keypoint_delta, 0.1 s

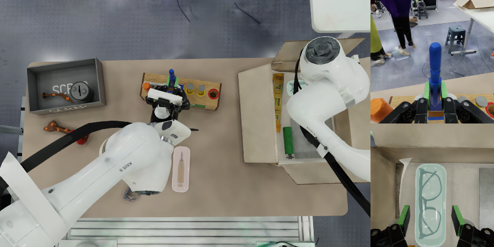R 445 835 233, 43 90 2, 3 1 -100, 69. L -49 723 213, 15 35 92, 99 -1 -15, 19. Camera 904, -1 99 11, 100 1 0

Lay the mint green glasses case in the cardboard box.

R499493499500500500500499500 L500500499482499504518498498
